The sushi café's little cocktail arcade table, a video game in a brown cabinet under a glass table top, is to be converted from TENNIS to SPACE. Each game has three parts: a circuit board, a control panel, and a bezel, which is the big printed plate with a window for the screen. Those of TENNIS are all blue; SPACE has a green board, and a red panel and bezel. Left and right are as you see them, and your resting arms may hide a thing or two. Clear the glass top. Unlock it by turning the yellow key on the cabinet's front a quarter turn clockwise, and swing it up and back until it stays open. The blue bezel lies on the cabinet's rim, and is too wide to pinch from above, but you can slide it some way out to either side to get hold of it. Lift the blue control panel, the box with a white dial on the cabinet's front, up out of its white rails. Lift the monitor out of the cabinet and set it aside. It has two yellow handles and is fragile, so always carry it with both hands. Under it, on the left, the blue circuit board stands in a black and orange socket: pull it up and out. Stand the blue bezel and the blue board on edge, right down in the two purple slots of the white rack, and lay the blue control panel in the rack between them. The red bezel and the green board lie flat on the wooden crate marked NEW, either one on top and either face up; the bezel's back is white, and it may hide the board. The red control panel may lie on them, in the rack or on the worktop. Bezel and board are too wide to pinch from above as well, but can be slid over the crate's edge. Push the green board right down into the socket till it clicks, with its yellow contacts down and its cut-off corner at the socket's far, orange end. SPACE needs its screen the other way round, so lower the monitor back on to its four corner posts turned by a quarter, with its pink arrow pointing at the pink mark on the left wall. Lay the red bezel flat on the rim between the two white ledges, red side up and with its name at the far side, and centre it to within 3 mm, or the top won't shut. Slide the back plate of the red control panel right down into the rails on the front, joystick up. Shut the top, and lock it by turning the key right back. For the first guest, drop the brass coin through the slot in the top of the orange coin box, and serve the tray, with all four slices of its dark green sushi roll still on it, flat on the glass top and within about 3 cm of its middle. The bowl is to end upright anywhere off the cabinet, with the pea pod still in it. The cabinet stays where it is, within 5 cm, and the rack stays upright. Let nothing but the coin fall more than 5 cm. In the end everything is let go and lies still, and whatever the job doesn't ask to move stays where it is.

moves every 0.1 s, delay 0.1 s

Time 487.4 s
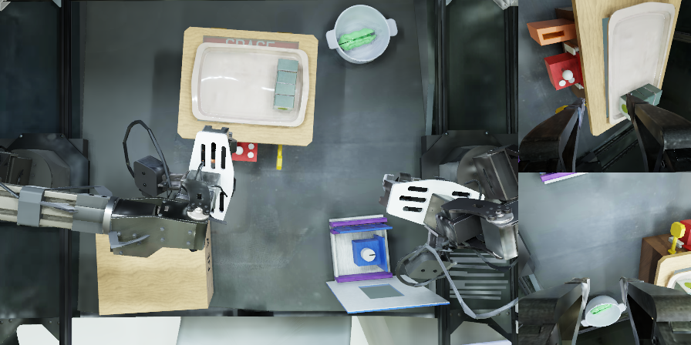C589 R558667254481594527596523487028 L487672268510585551507448585040

done
